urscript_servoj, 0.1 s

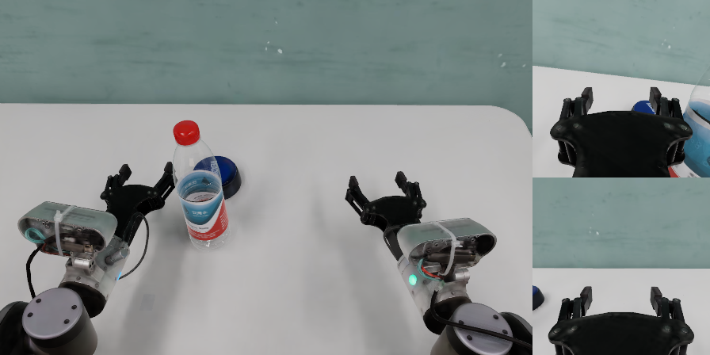R joints -4 9 -14 -93 11 -3 -5, 533 -138 91, 99 16 -6, 15 -98 -10, 67. L joints 0 11 8 -86 -8 -4 -3, 566 206 106, 98 -19 -6, -18 -97 17, 67. Camera 98 23 578, 69 0 -73, -3 -100 -4
servoj([-0.0729, 0.1561, -0.2404, -1.6297, 0.1858, -0.0561, -0.0892]) # right
rq_move(0) # right
servoj([0.0075, 0.1957, 0.1393, -1.5061, -0.1370, -0.0734, -0.0605]) # left
rq_move(0) # left

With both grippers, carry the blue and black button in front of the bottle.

servoj([-0.0613, 0.1483, -0.2426, -1.6306, 0.2025, -0.0221, -0.0848]) # right
rq_move(99) # right
servoj([-0.0020, 0.1975, 0.1360, -1.5081, -0.1576, -0.0385, -0.0765]) # left
rq_move(97) # left
